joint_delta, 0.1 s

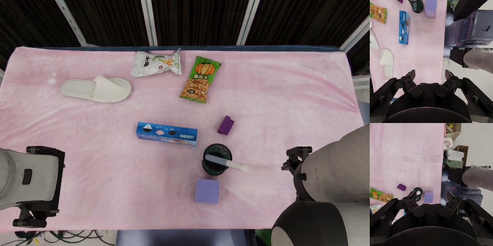R joints 1 -41 1 -153 1 112 47, 325 -239 315, -2 0 -100, -100 1 2, 85. L joints 0 -42 0 -153 -1 114 45, 335 251 323, 3 -2 -100, -100 -2 -3, 85. Camera 278 -24 849, 35 1 -93, -1 -100 -1

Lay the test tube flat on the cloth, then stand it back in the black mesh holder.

R503552517528487503566500
